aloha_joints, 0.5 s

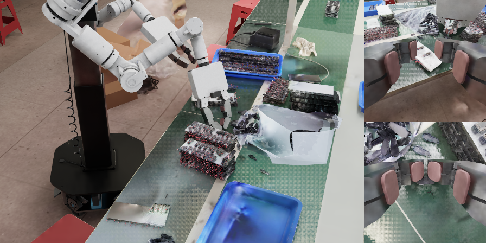R joints 135 -86 -100 -76 -19 108 63, 578 -482 10, 21 -45 -87, -92 -38 -3, 12. L joints -81 -102 160 -113 28 59 -13, 491 -157 171, 58 -67 -46, -77 -64 -4, 48. Torso joints 329. Base. Camera 205 -2036 1131, 11 82 -56, 99 -13 0
[-1.415, -1.773, 2.794, -1.979, 0.490, 1.037, -0.225, 0.47, 2.353, -1.496, -1.738, -1.324, -0.324, 1.882, 1.101, 0.12, 0.329, 0.000, 0.000, 0.000]

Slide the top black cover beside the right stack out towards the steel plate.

[-1.415, -1.773, 2.794, -1.979, 0.490, 1.037, -0.225, 0.45, 2.342, -1.529, -1.761, -1.346, -0.345, 1.907, 1.126, 0.11, 0.329, 0.000, 0.000, -0.001]
